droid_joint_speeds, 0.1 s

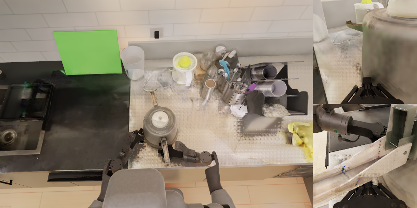R joints -9 24 -9 -91 10 -4 63, 340 -58 40, 26 94 -23, 96 -28 -3, 0. L joints 13 9 18 -102 -3 8 -11, 464 37 59, 85 -49 -19, -50 -87 0, 0. Camera 4 -46 1222, 47 0 -88, -3 -100 -1

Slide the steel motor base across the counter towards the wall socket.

[0.00, 0.00, 0.01, -0.02, 0.00, 0.01, -0.01, 1.00, 0.00, 0.00, 0.00, 0.00, 0.00, 0.00, 0.00, 1.00]
